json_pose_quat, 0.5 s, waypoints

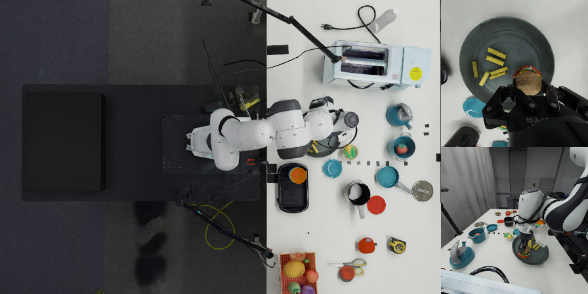R 532 81 48, -1 0 -100, 43 90 0, 63. Camera -50 -53 1992, 2 1 -100, 100 -1 2
{"arm": {"position": [0.532, 0.081, 0.048], "rotation": [0.003, -0.219, -0.976, -0.001], "gripper": 0.063}}

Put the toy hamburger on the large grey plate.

{"arm": {"position": [0.530, 0.080, 0.048], "rotation": [0.001, -0.222, -0.975, -0.005], "gripper": 0.088}}
